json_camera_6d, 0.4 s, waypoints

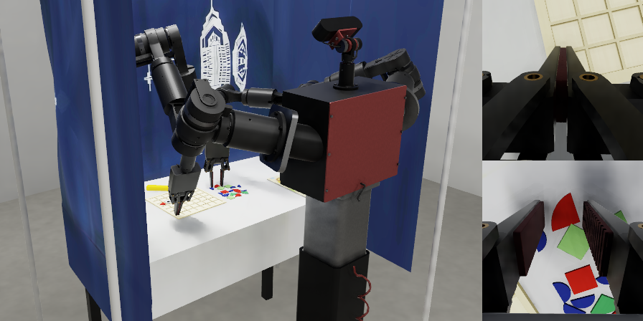R -98 89 2185, -3 89 46, 97 -9 24, 32. L -226 176 1928, -22 69 69, 89 -15 43, 0. Camera 850, 0 -94 -34
{"right": {"position": [-0.098, 0.089, 2.185], "rotation": [-0.253, -0.454, 0.854, 0.967, -0.088, 0.240], "gripper": 0.032}, "left": {"position": [-0.226, 0.176, 1.928], "rotation": [-0.400, -0.707, 0.584, 0.890, -0.148, 0.431], "gripper": 0.000}}

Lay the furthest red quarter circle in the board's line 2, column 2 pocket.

{"right": {"position": [-0.097, 0.089, 2.186], "rotation": [-0.253, -0.452, 0.856, 0.967, -0.088, 0.239], "gripper": 0.027}, "left": {"position": [-0.225, 0.179, 1.928], "rotation": [-0.399, -0.703, 0.589, 0.891, -0.146, 0.430], "gripper": 0.000}}
